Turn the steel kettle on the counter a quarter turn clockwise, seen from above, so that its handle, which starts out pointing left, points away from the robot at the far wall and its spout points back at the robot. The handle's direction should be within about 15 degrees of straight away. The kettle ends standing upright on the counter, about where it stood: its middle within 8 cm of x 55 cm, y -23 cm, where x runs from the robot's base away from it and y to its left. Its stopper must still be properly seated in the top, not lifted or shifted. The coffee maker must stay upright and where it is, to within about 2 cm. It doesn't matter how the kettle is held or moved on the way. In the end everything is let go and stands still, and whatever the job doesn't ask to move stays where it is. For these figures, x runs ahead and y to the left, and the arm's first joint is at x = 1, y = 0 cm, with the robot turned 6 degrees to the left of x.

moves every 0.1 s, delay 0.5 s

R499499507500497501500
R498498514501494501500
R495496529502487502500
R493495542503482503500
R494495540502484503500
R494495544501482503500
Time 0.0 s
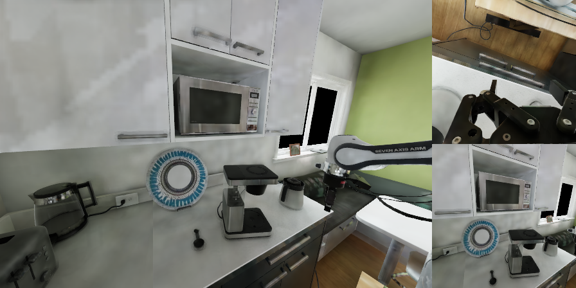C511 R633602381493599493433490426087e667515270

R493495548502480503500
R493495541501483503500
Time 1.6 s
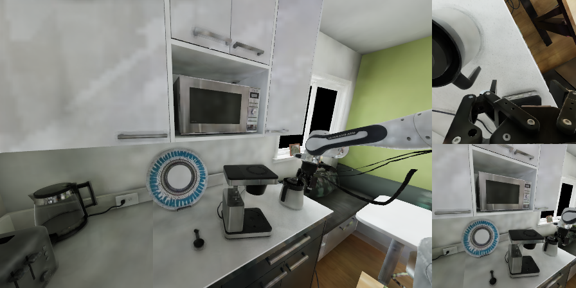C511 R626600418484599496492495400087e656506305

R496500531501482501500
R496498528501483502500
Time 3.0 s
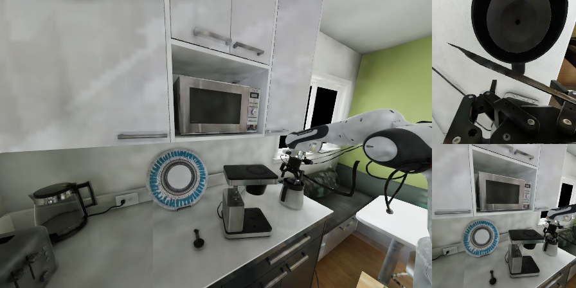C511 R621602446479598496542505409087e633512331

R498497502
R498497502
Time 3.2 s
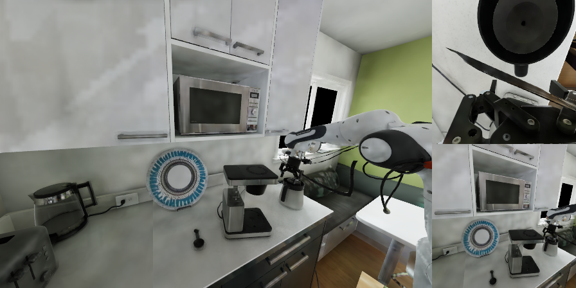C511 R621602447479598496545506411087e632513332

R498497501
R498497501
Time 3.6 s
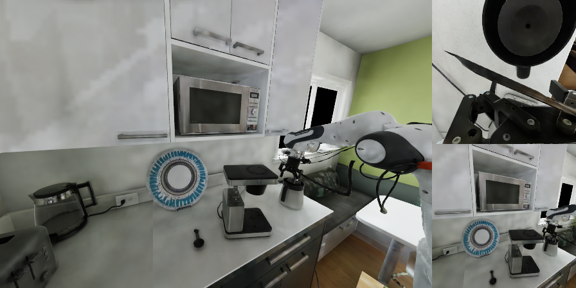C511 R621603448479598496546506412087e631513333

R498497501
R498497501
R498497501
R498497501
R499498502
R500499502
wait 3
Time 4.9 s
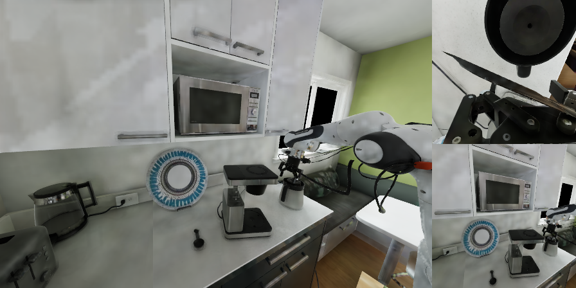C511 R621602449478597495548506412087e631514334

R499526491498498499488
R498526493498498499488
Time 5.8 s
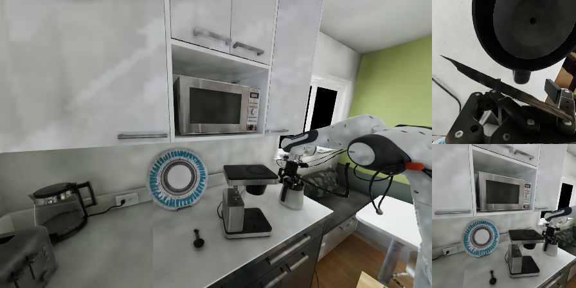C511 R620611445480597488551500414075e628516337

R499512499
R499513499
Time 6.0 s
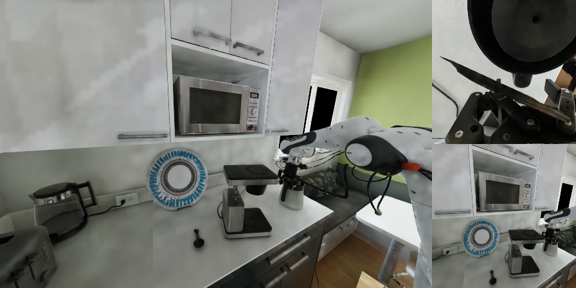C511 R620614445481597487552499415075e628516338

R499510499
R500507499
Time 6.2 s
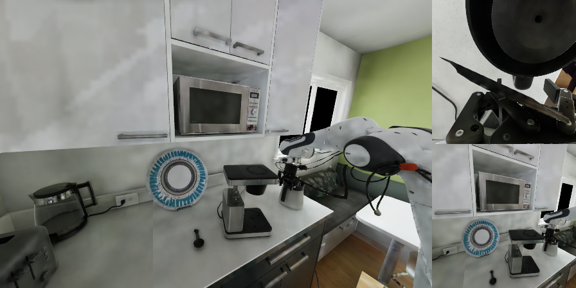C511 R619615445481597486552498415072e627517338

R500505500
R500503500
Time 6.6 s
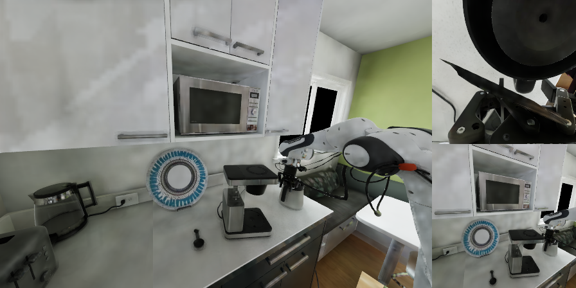C511 R619617445482597487553498415065e627517339

R500503500
R500503500
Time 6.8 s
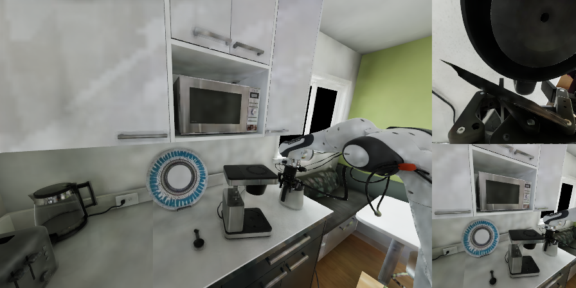C511 R619618445482597487553498415065e627517339

R500502499
R499500498
R498498497
R498497497
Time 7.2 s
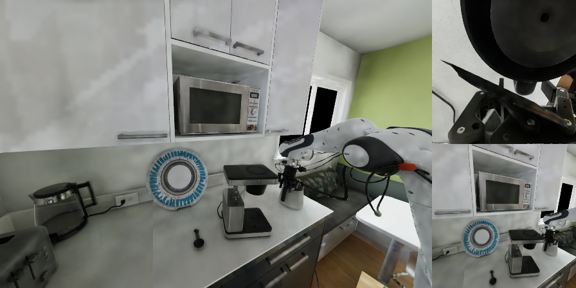C511 R619618445482597487553499415065e627517339

R498497497
R498497498
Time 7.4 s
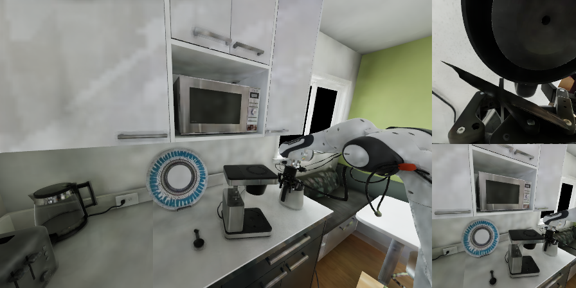C511 R619619445482598488552499415065e627517339

R499498498
R499499499
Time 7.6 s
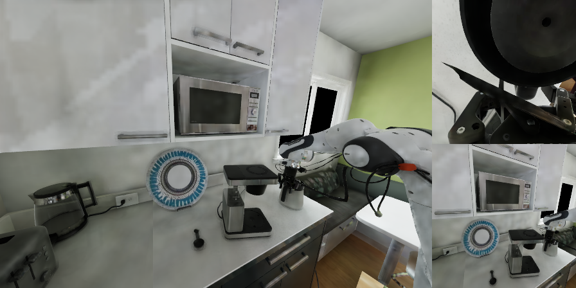C511 R619620445482598489552500415065e627517339

hold
hold
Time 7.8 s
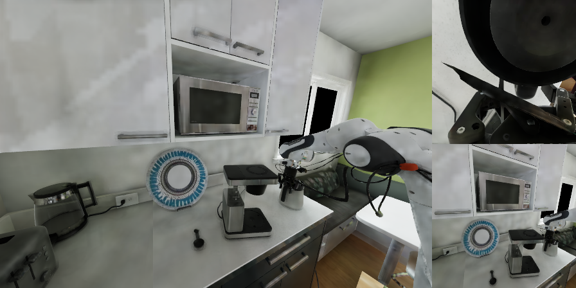C511 R619619445481598489552500415065e627517338

hold
R499499499500500500460
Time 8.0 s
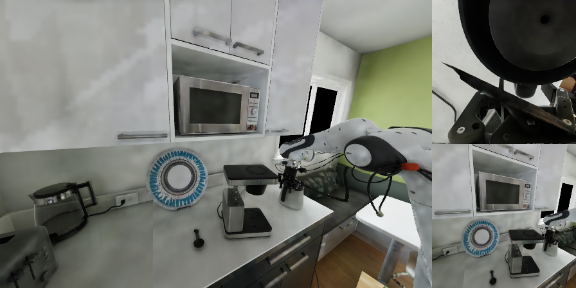C511 R619619445481598489552500415065e627516338

R499499499500500500460
R500499499500500500460
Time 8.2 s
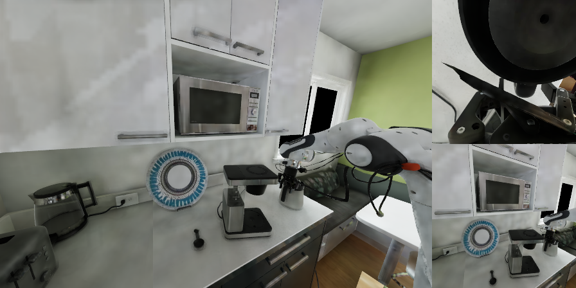C511 R619619445481598489552501415065e627516338

R500499500500500500460
R500499500500500500460
R500499500500500500468
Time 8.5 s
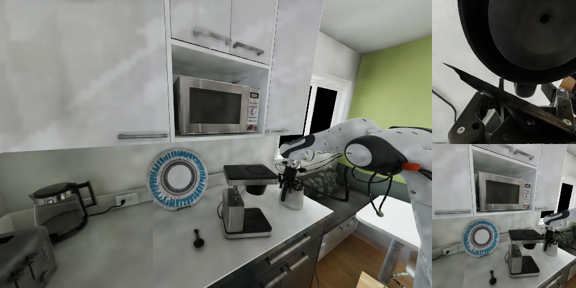C511 R619619445481598489552501415064e627516338

R501499500499500500471
R501499500499500500471
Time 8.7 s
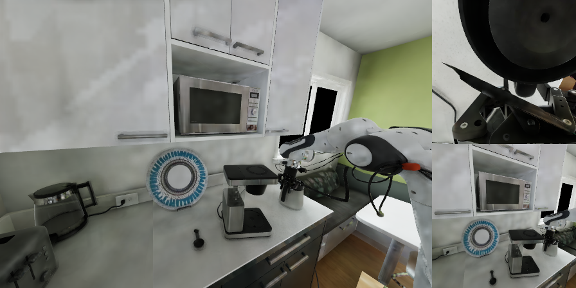C511 R619619445481598489552501415047e627516338

R500499500499500500471
R500499500
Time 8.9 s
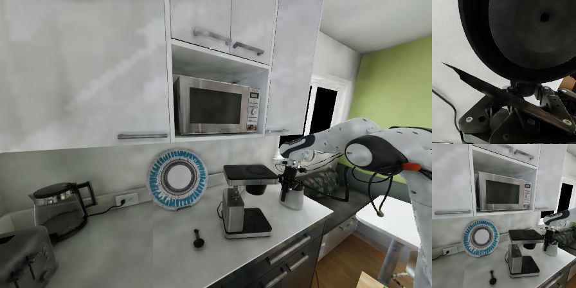C511 R619619445481598489552501415031e627516338

R500499500
R500499500
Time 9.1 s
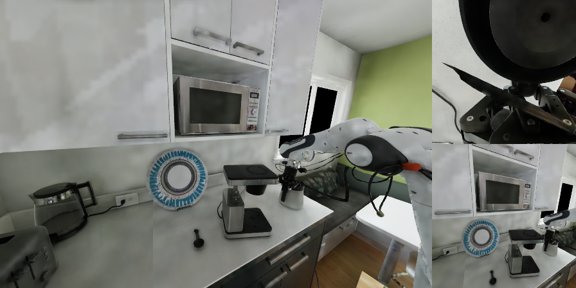C511 R619619445481598489552501415029e627516338

R501499500
R499499501499504500490
R497499503499507500490
R494498508499516500490
R492498513500523500490
R492498517500528499490
R493499519500530499490
R494499520499531499490
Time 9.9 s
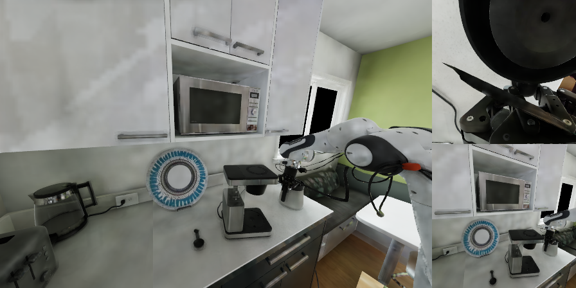C511 R619619445481598489552501415029e627516338

R496499521499531499490
R498499522499532498490
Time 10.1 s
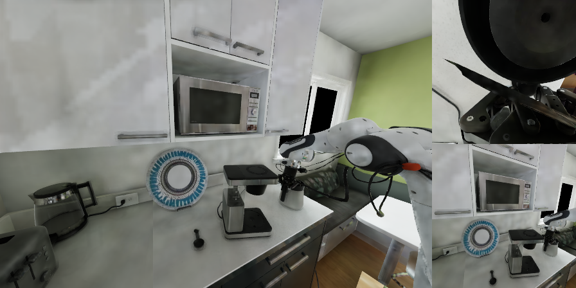C511 R618619445479597490547501412029e627516338

R500499523499532498490
R503499524499532498490
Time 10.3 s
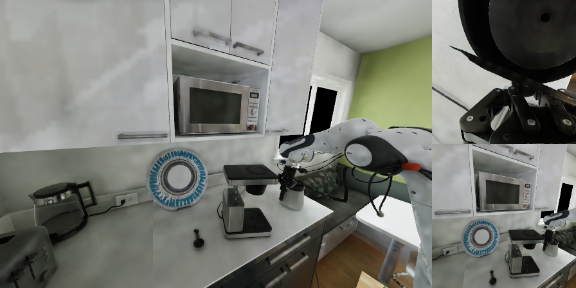C511 R617619447478597493535501406029e627516338

R505498524499532498490
R507498524499532498490
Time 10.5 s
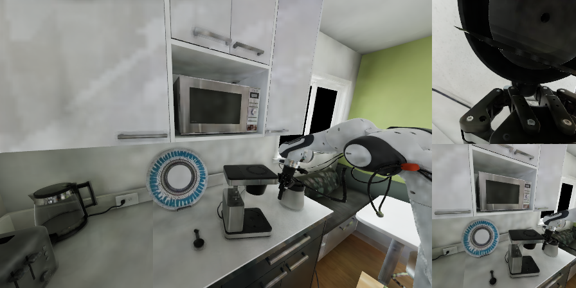C511 R615619450477597496522501402029e627517338

R508498524499532498490
R510498524499531498490
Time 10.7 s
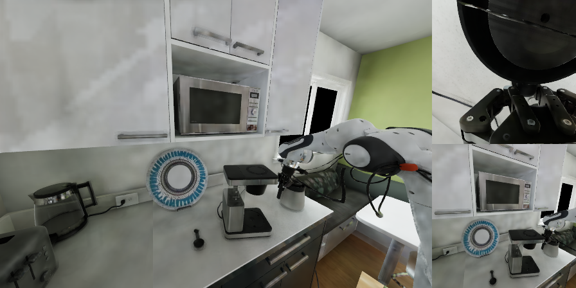C511 R615619452476597499507501400029e626517338

R511498524499531498490
R513498523499531498490
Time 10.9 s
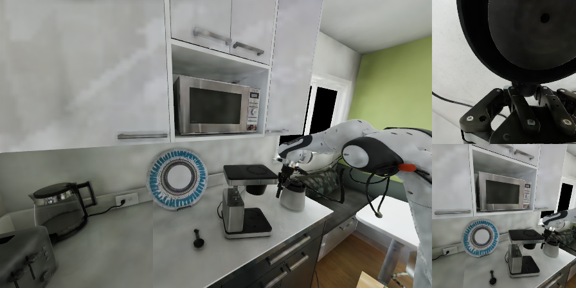C511 R615619455476597502492501400029e625517339

R514499522499532498490
R516499521499532498490
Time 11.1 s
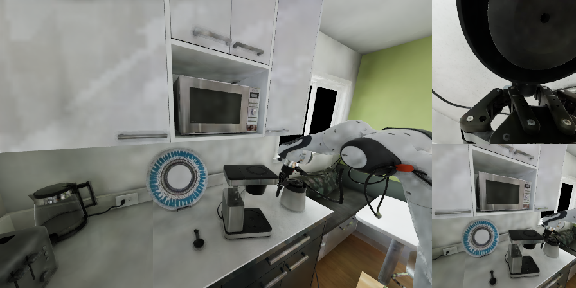C511 R615619457477597506478500402029e625518339

R517498520499532498490
R517499518499530498490
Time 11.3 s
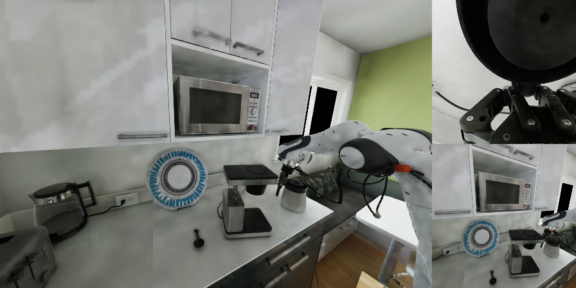C511 R616619460477597508464500407029e624518340

R516498516500527498490
R514498514500523498490
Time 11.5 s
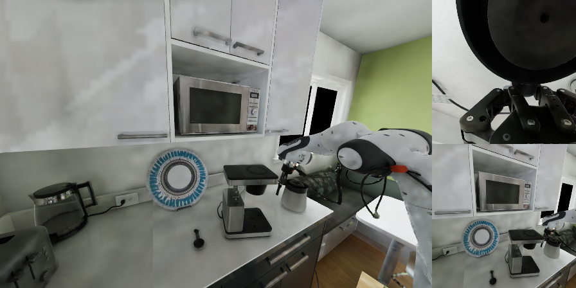C511 R618619462479597511451499413029e623519340

R510498511500516498490
R509498510500514498490
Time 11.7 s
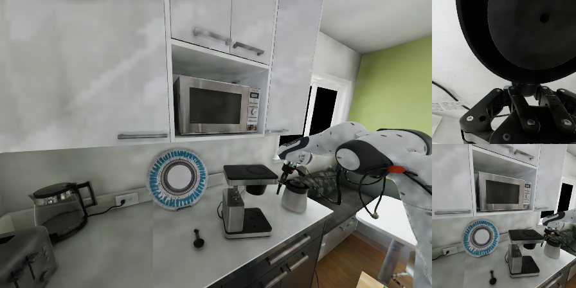C511 R620619464481597514439499421029e623519341

R509498509500515498490
R510498509500516498490
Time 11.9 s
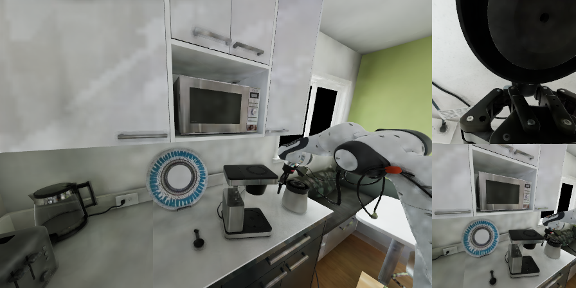C511 R623619466483597516428499430029e622519341

R510498509500516498490
R508498508500513498490
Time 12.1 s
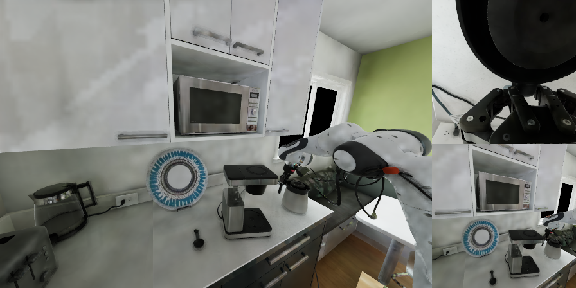C511 R625619467484597517422499438029e622520341

R506498507500510498490
R504498506500507498490
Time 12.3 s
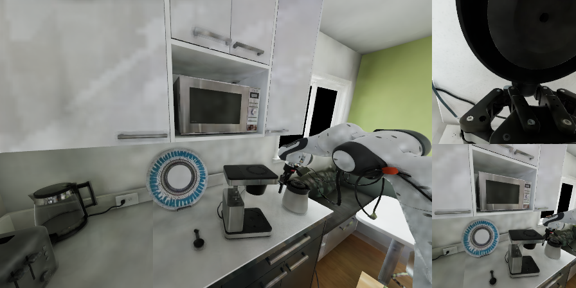C511 R626619467485597518419499442029e621520342

R502498505500505498490
R501498505500504498490
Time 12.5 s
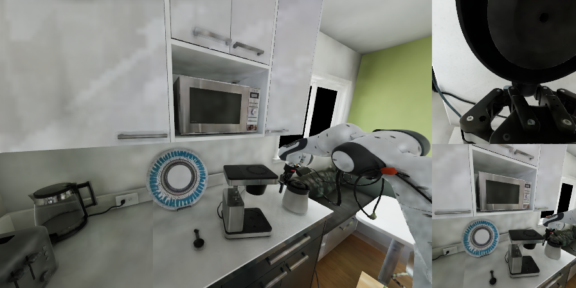C511 R627619468487597519415498448029e621520342

R501498505500503498490
R501498505500503498490
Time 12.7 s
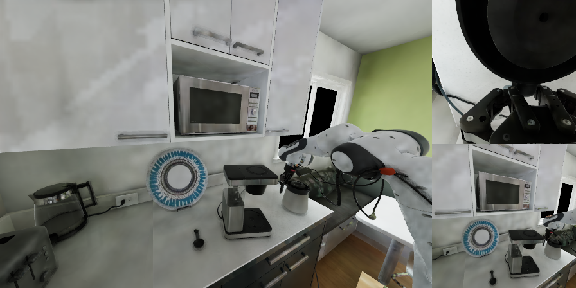C511 R628619468488597519412498452029e621520342

R501498505500503498490
R501498505500503498490
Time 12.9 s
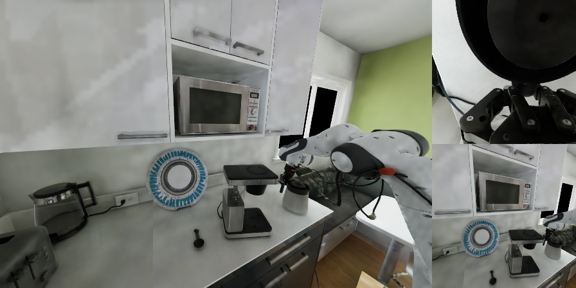C511 R629619468488597520411498454029e620520342

R501498505500503498490
R501498505500503498490
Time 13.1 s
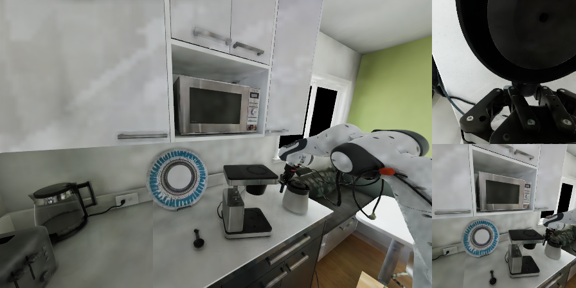C511 R629619468488597520411498454029e620520342

R500498505
R500498504
R501498504
R502498503
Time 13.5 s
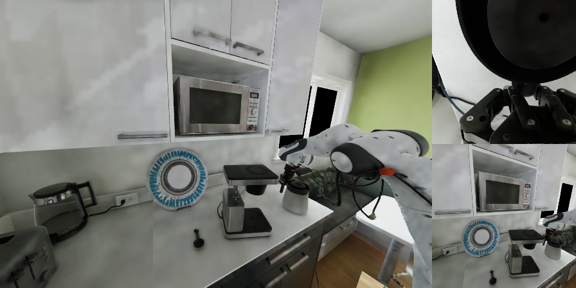C511 R629619468488597520411498455029e620521342

R502499503
R502499503
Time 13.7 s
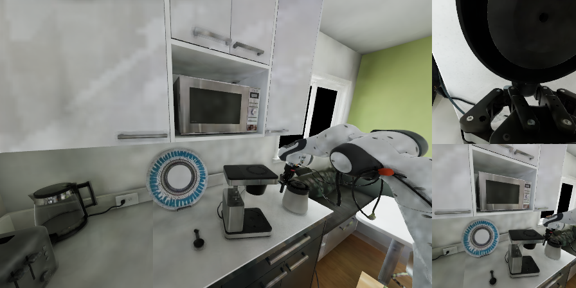C511 R629619469489597520410499456029e620521342

R502499503
R502498503
